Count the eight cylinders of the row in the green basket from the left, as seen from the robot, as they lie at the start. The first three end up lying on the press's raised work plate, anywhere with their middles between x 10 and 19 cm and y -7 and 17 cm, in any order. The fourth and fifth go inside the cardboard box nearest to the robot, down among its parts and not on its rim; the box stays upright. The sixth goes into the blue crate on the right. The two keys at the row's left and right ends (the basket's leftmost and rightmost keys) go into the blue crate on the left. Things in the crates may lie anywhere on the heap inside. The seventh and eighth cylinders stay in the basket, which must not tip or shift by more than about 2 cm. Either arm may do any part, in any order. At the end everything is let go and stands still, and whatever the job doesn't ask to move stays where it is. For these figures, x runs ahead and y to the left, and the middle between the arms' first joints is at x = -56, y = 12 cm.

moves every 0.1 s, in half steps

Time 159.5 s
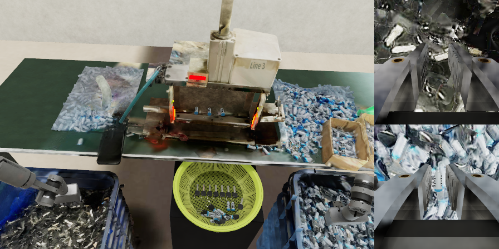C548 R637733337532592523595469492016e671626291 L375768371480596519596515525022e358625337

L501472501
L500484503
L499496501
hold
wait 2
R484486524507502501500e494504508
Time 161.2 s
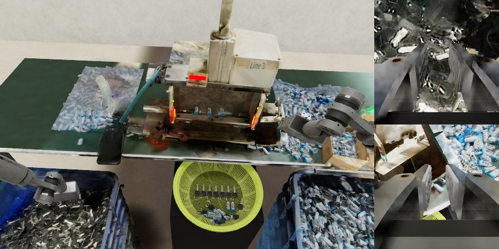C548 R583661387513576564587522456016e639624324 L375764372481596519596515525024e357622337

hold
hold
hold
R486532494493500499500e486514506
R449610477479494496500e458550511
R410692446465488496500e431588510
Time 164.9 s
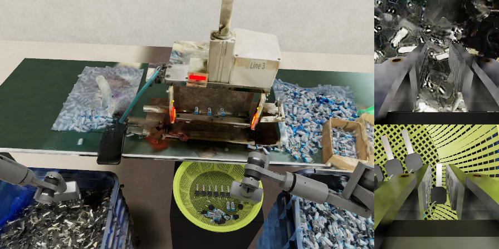C548 R553731359514594531594497467016e613656322 L375764372481596519596515525024e357622337

R500510500
R500508500
R500506500
R500506500
R501506499
R501504499499500499495
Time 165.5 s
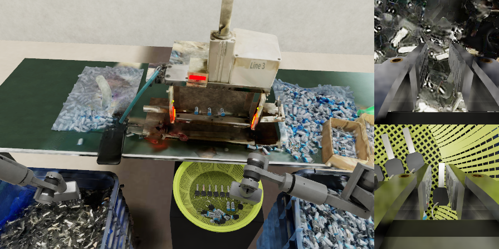C548 R553732359514594531594497467015e613657321 L375764372481596519596515525024e357622337

R501502499499500499495
R501504496499500499494
R501500499500500500495
R503502500500500500495
R501502499499500499495
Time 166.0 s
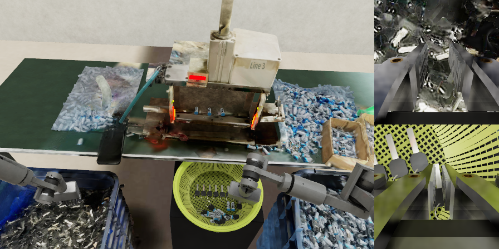C548 R552732360513594532594498467007e613657321 L375764372481596519596515525024e357622337

R500500497499500499495
R501500499500500500495
R503490500500500500507
R501478499
R499472501
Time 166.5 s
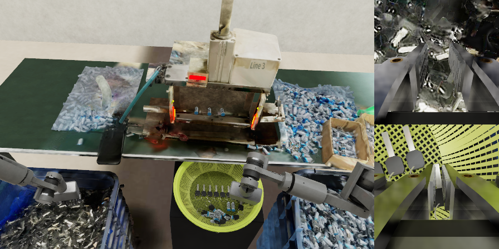C548 R553731358514594530594496467007e613656321 L375764372481596519596515525024e357622337

R499470501
R500470503
R500472503
R499482501
R499494501
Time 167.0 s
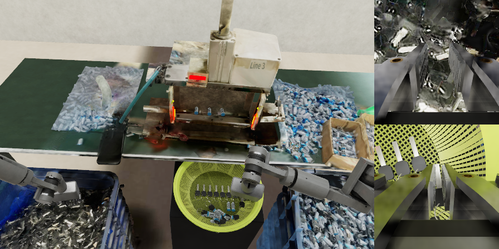C548 R553725358514594530594496467007e613653323 L375764372481596519596515525024e357622337

hold
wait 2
R449484506503492517500e501508496
R360444518508478551500e506524486
R354426521513478555500e509528483
R436458510507490524500e503514492
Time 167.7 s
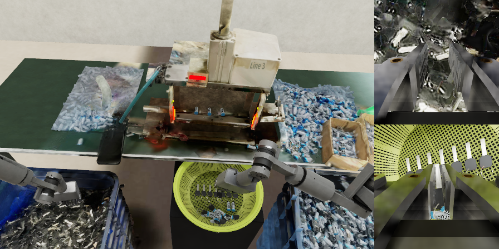C548 R530713362483591537594526479007e614657321 L375764372481596519596515525024e357622337

R492494500
hold
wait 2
R483500494499496510500e506514489
R445496487497488528500e516548465
R421484489501482547500e524578436
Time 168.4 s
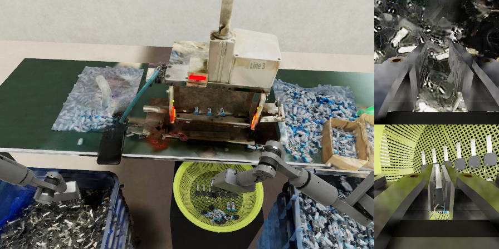C548 R522711361467588535591540486007e616663316 L375764372481596519596515525024e357622337

R429466500508484554500e530588417
R460460514511494545500e527576417
R487470516508500528500e517548443
R500490506503500511500e509520475
hold
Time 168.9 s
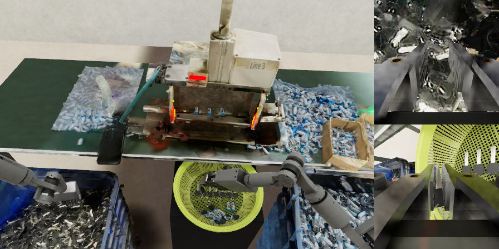C548 R514704363442572538576564495007e621677302 L375764372481596519596515525024e357622337

hold
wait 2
L511494500e500498500
L538478499499498496500e500494500
L572460493496496490500e497488500
L602438486494498489500e497484500
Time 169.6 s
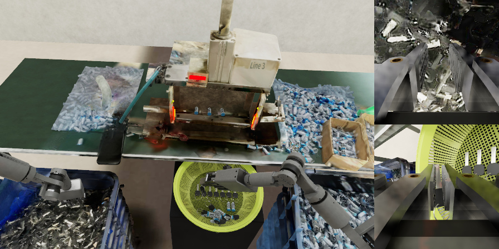C548 R514704363442572538576564495007e621677302 L385758369483597516596512526024e357620337

L619420475492500486500e497480500
L626404462487506484500e497478500
L625392449484512484500e496480499
L616388441484514484500e494482497
L595392439486518486500e494482497
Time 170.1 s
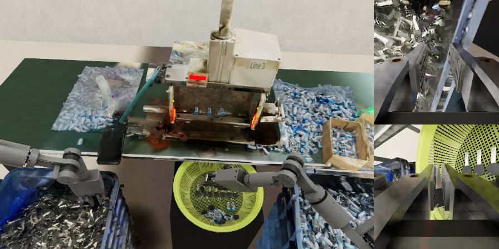C548 R514704363442572538576564495007e621677302 L416731356497600502599503517024e356615337

L572406442489520489500e494484497
L548428452492516491500e496488499
L528456472494510494500e496494499
L510484493e499498499
hold
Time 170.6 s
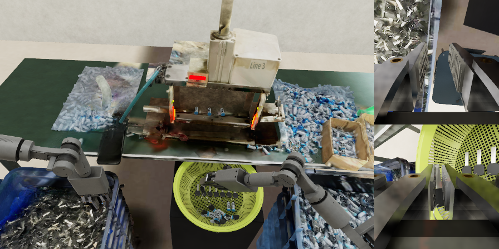C548 R514704363442572538576564495007e621677302 L425718347502600497600499507024e355613337

hold
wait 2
L510500501501502499500e501504501
L540498506503508492500e510518504
L579496509503514483500e521538510
L613494509503518477500e534556511
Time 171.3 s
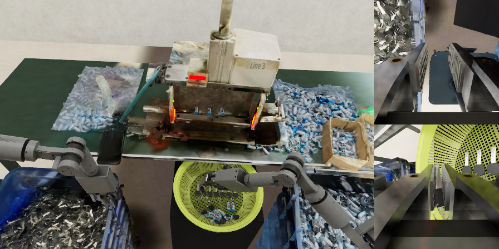C548 R514704363442572538576564495007e621677302 L436717349510599498599490499024e358619338

L641488506504520470500e544574510
L661478500504520465500e548590506
L668470496501516459500e554602497
L668460496499512456500e555610487
L653458497496506456500e557614475
